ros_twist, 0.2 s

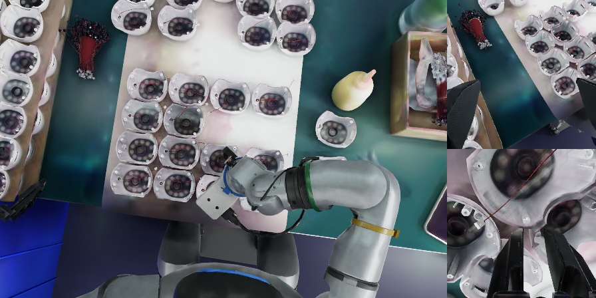R 214 13 41, 10 11 -99, 58 80 15, 18. L 163 344 225, 72 -39 -58, -46 -89 3, 82. Camera 146 26 853, 14 2 -99, 13 -99 0

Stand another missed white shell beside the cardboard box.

right_twist: {linear: {x: -0.002, y: 0.001, z: -0.008}, angular: {x: 0.00, y: 0.03, z: 0.00}}
right_gripper: {position: 0.013}
left_twist: {linear: {x: 0.000, y: 0.000, z: 0.000}, angular: {x: 0.00, y: 0.00, z: 0.00}}
left_gripper: {position: 0.082}
